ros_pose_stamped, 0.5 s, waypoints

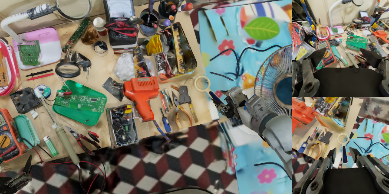R 345 -329 80, 52 26 -81, 44 -90 0, 44. L 294 334 246, 77 -22 -60, -27 -96 0, 101. Camera 259 -48 1059, 14 -3 -99, -22 -98 0
right_pose: {position: {x: 0.3453, y: -0.3289, z: 0.0804}, orientation: {x: -0.926, y: -0.215, z: -0.300, w: 0.072}}
right_gripper: {position: 0.0442}
left_pose: {position: {x: 0.2939, y: 0.3343, z: 0.2460}, orientation: {x: 0.886, y: -0.119, z: 0.444, w: 0.062}}
left_gripper: {position: 0.1014}

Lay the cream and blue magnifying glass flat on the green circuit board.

right_pose: {position: {x: 0.3531, y: -0.3298, z: 0.0567}, orientation: {x: -0.930, y: -0.230, z: -0.278, w: 0.069}}
right_gripper: {position: 0.0391}
